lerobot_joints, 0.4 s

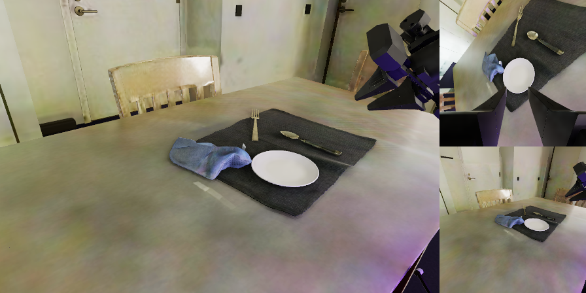R joints 3 78 52 -19 -3 45, 379 29 184, 71 9 -70, -44 -73 -53, 29. Camera 194 512 331, 66 -58 -47, -64 -77 3
{"j1.pos": 2.8, "j2.pos": 77.8, "j3.pos": 52.0, "j4.pos": -19.0, "j5.pos": -3.2, "j6.pos": 45.3, "grip.pos": 34}

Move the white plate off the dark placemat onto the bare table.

{"j1.pos": 2.7, "j2.pos": 81.3, "j3.pos": 49.6, "j4.pos": -14.3, "j5.pos": -4.0, "j6.pos": 53.8, "grip.pos": 35}
